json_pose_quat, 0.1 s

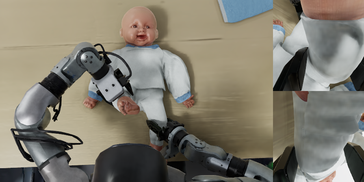R 155 -55 38, 46 57 -68, -12 80 59, 55. L 215 47 136, -57 -48 -66, -59 80 -8, 49. Camera 149 2 861, 12 1 -99, 0 -100 -1
{"right": {"position": [0.155, -0.055, 0.038], "rotation": [0.245, 0.019, 0.916, 0.317], "gripper": 0.055}, "left": {"position": [0.215, 0.047, 0.136], "rotation": [0.378, 0.267, -0.872, 0.162], "gripper": 0.049}}

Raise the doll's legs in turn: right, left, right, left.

{"right": {"position": [0.155, -0.055, 0.039], "rotation": [0.245, 0.019, 0.916, 0.318], "gripper": 0.015}, "left": {"position": [0.208, 0.047, 0.134], "rotation": [0.345, 0.256, -0.887, 0.169], "gripper": 0.007}}
